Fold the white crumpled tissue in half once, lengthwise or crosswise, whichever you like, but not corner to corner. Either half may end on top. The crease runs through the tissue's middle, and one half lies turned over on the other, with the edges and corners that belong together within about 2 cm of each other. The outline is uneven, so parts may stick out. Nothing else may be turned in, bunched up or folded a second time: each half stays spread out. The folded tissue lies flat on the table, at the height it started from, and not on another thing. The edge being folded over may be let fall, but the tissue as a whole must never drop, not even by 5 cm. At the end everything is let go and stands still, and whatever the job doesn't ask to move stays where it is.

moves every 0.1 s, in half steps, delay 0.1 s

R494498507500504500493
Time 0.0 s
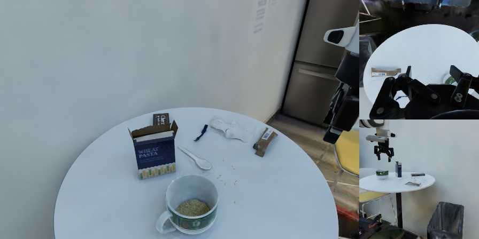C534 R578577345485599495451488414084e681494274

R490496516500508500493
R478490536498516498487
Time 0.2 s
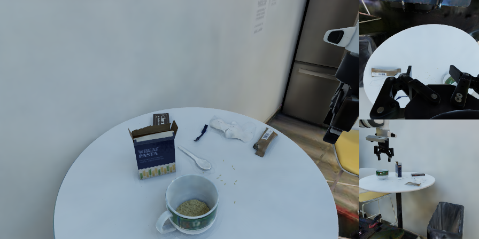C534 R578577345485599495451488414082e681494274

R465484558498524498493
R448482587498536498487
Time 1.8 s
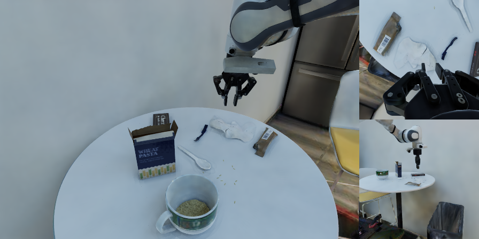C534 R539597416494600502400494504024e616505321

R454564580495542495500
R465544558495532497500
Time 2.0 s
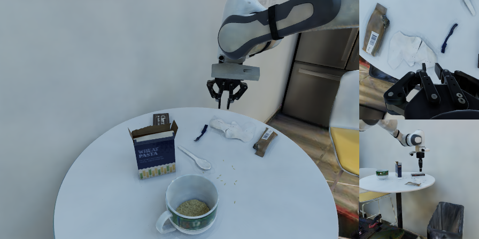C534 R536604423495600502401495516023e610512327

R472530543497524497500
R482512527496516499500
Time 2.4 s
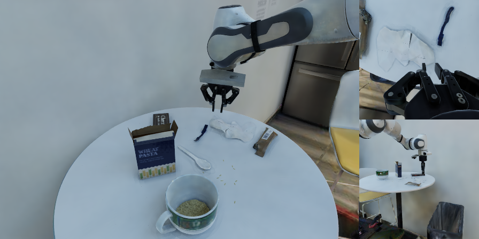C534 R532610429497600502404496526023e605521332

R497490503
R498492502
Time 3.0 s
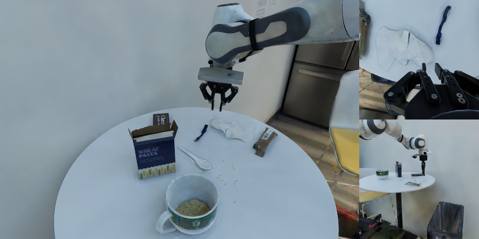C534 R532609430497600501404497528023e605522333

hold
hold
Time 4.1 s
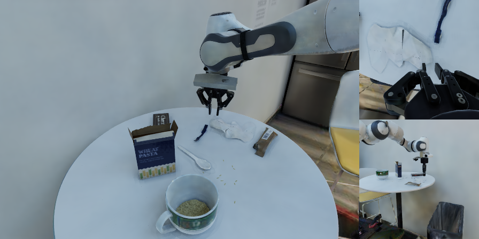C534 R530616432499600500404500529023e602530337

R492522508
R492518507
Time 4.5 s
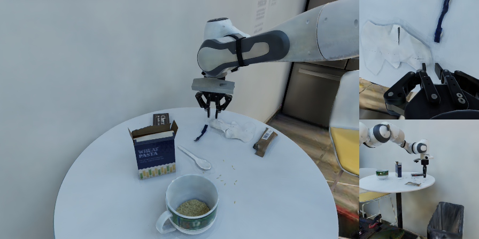C534 R529620433501600499404501529023e600534339

R495518503
R497512503
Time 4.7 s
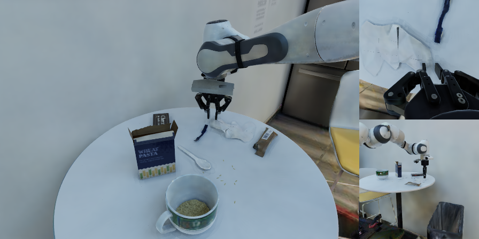C534 R529621433501600499404501529023e600535339

R495508503
R495502503
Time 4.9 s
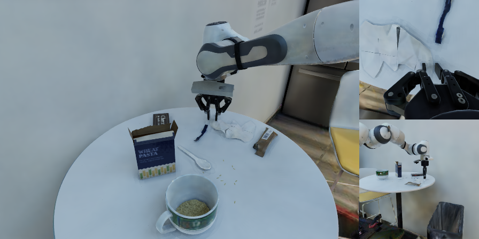C534 R529622433501600499404502529023e600535339

R495502505
R495502505
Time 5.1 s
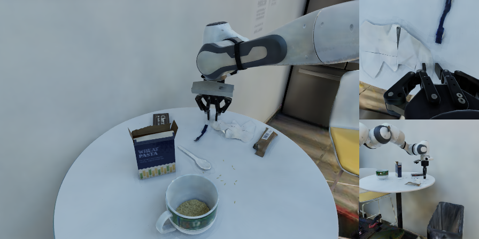C534 R529622433501600498404502529023e600535339

R495502503
R495502503
R495502503
R495502503
R498502502
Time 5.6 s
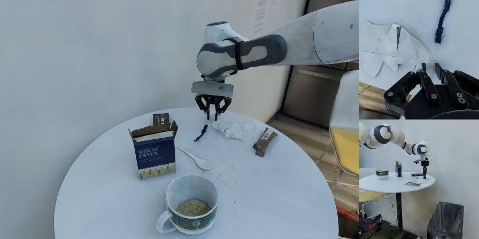C534 R529622434501600499404501529023e600535339

hold
hold
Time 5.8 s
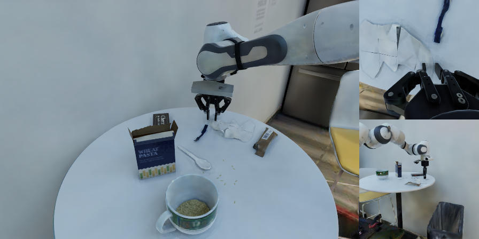C534 R529622434500600499404501529023e600535339

hold
hold
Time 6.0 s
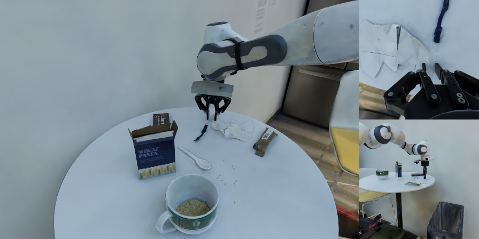C534 R528622434500600499404500529023e600535339

hold
R502500498500500500477
R502500498500500500477
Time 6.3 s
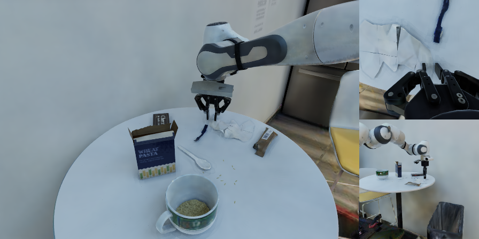C534 R528622434500600499404500529023e600536339

R502500498500500500480
R502498498500500500489
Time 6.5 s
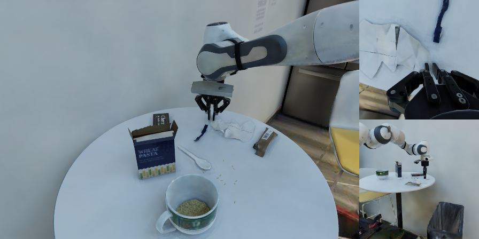C534 R528623434500600499404500529010e600536339

R502496498500500500492
R500496498500500500492
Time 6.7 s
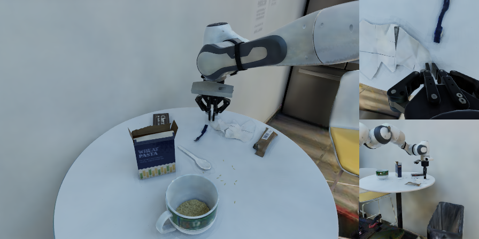C534 R528623434500600499404500529008e600536339

R503482497504500501492
R505470497506500501492
R510446490509502504492
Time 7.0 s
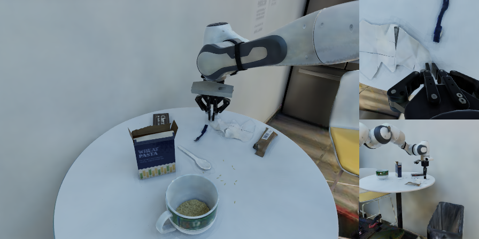C534 R528622435499600500404499529008e600535339

R518426483513502505492
R528410475514504503492
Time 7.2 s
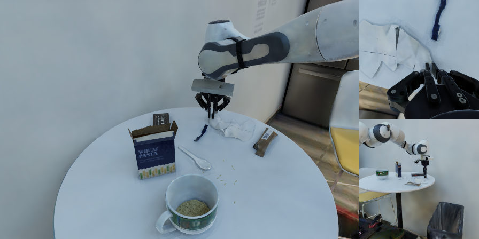C534 R528620435497600502405496530008e601532338

R540402468514506501492
R551404462513508499492
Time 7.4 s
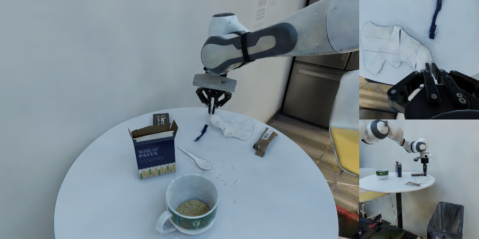C534 R528613435495600506405493530008e603527335

R558410461511510498492
R564424459509510498492
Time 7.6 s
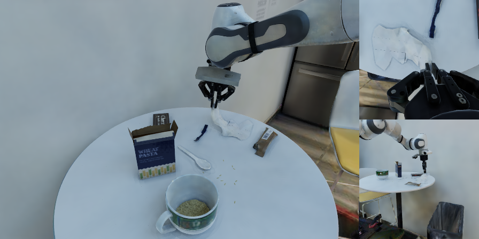C534 R530608434494599508405492531008e604522332

R568438460507512495492
R554460467505508495492
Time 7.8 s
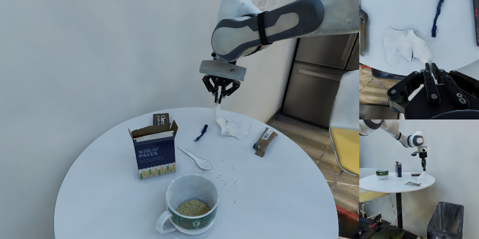C534 R533602432494599511406491534008e607516329

R538478476503506497492
R524490485
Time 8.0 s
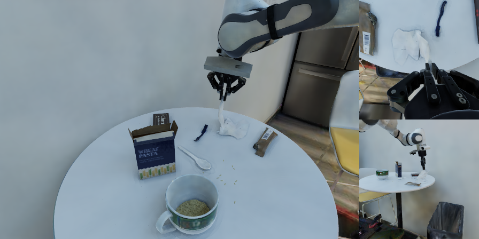C534 R537598429495599512407491536008e610511325

R516496493
R511496498
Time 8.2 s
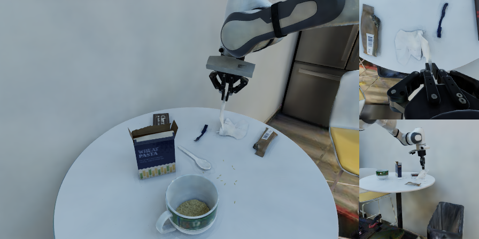C534 R539597428495599511407491537008e611510324

R508494500
R506492499
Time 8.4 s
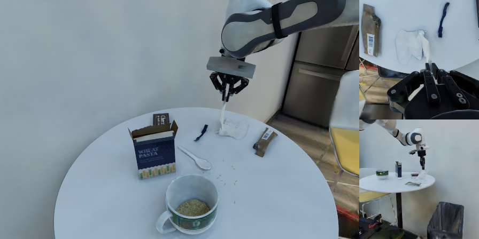C534 R539598428495599511407491537008e611509324

R504492499
R504494501
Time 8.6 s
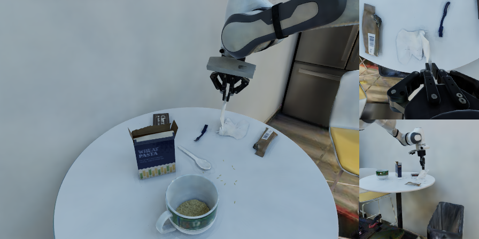C534 R539597428496599512407491537008e611509323

hold
hold
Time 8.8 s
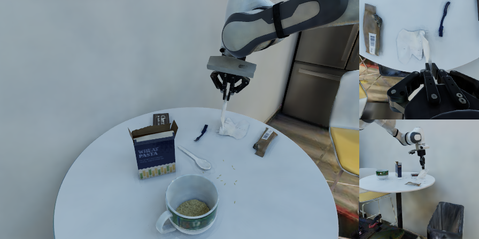C534 R540597428496599513408492537008e612509323

hold
hold
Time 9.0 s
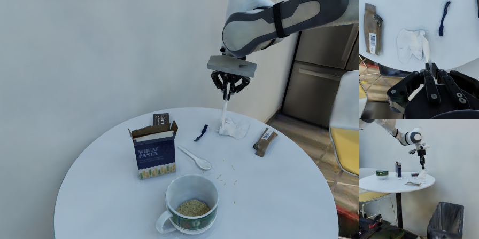C534 R540596428496599513408492537008e612509323

hold
R514496493500502500492
R530492484500504500492
R546498475500508498492
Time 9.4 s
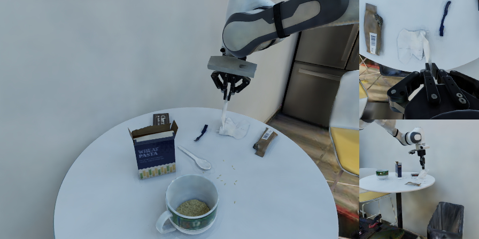C534 R541597428496599513408492538008e612508323

R558506468498508498492
R562524462497510497492
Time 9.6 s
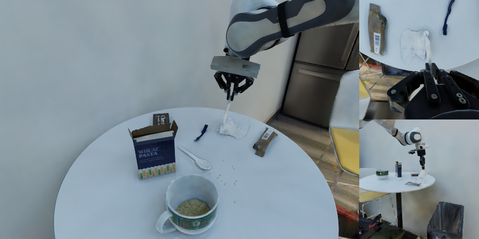C534 R543596427497599513408492539008e613507322

R562540460495510497492
R557554463493512496492
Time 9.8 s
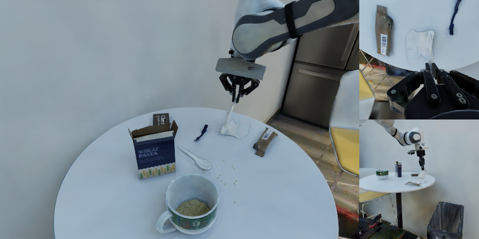C534 R549598424499599512409494542008e616505320

R550562468492512498492
R543566473492510498492
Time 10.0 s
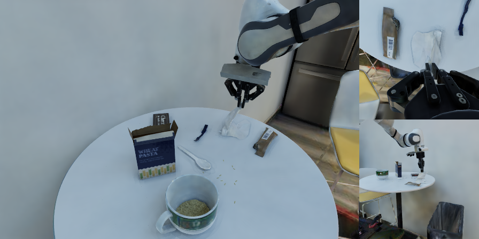C534 R552601422500599510410496544008e617504319

R536564477492508500492
R522546484494506501492
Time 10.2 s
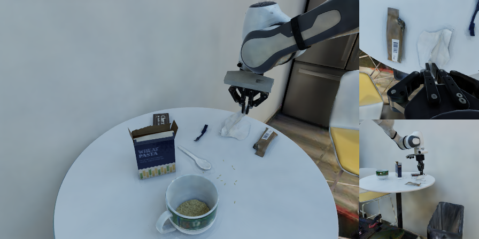C534 R557608420502600508411498546008e617503319

R514538491493506503492
R507534495493506505492
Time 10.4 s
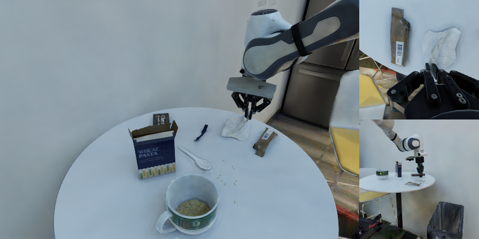C534 R559612418504600507412500547008e617503319

R504534499493506505492
R501528504493504505492
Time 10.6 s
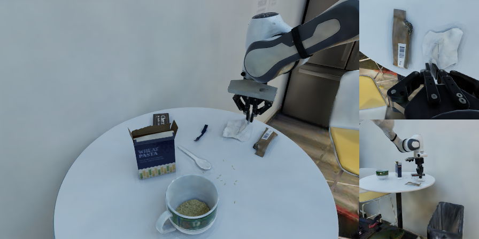C534 R560614417504600505412501548008e617503319

R498528508495504505492
R496526509495502505492
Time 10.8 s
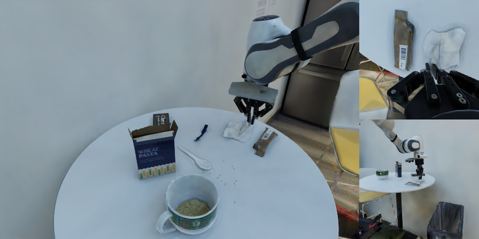C534 R561615416504600504413501549008e617503319

R494528509495502505492
R494528509494500507492
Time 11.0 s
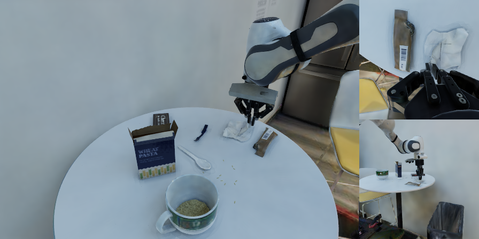C534 R562617416504600503413502550008e617504320

R494524509496500507492
R492524508496498507492
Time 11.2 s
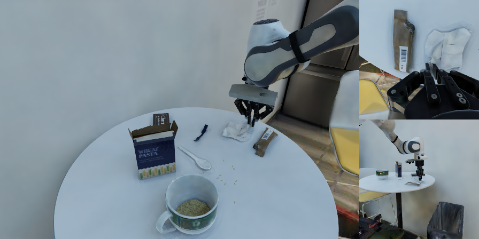C534 R562618416504600503414502551008e616504320

R492524508495498505492
R492522508495496505492
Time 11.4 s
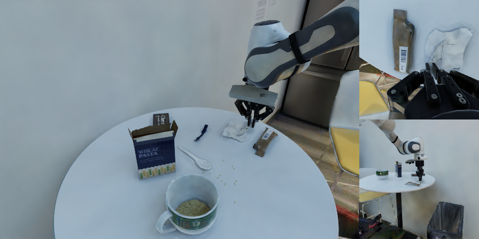C534 R562619416503600502414501551008e616504320

R490522508495496505492
R490520508497496505492
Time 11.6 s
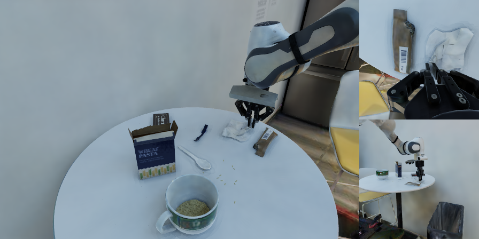C534 R562619416503600502414501551008e616504320

R490518510497496505492
R490518510497496505492
R490518508497496505492
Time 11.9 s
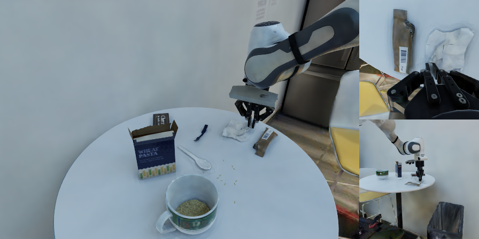C534 R562620416502600502414501551008e616505321

R492516508
R492514508
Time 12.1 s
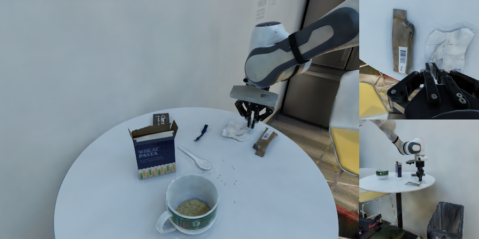C534 R562620416501600501414500551008e616505321

R492514507
R492514507
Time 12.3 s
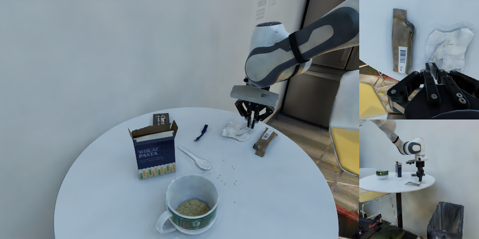C534 R562620416501600501414500550008e617505321

R492514507
R492512507498500500514
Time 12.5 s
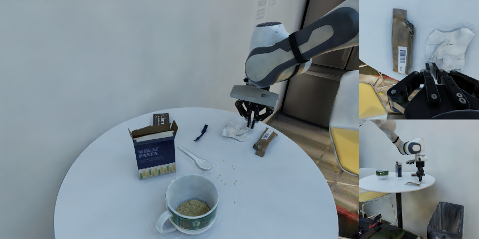C534 R562620416501600501414500550008e617505321

R492512507498500500510
R492508507498500500512
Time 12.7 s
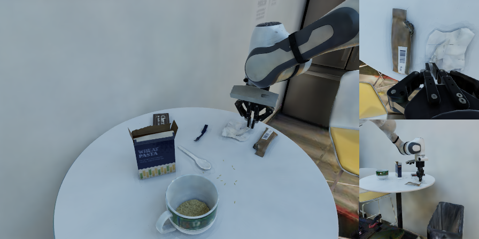C534 R562620417500600501414500550009e616505321

R494498509
R494466509500498502506
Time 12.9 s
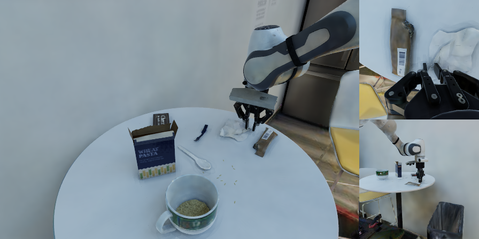C534 R562623416501600500414501550020e615506322

R496442507502498502505
R497408503500500502507
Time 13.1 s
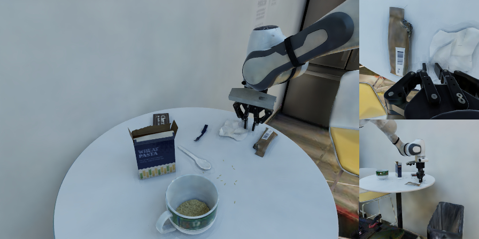C534 R561622417501600501414500550024e615506322

R503382497
R510368492
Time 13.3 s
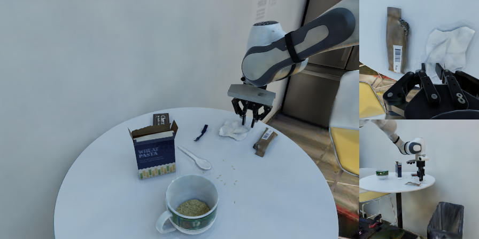C534 R559618418500600501413499550027e616506322

R514366491
R519390490
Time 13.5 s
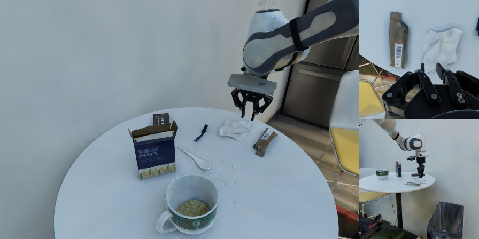C534 R559610419498600501413498550029e618504321

R519412490
R519442490499502494500
